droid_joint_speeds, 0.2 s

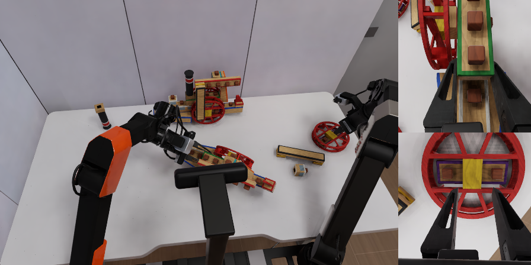R joints -34 128 -121 71 19 -58, 380 -521 72, 30 15 -94, 43 -90 -1, 34. L joints -33 123 -98 36 -60 92, 290 -28 114, -30 -85 -44, -75 49 -44, 31. Camera -175 45 830, 62 -7 -78, -11 -99 0

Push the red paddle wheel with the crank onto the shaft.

[0.00, 0.00, -0.01, 0.01, 0.00, 0.00, 0.65, 0.00, 0.00, 0.00, 0.00, 0.00, 0.00, 1.00]
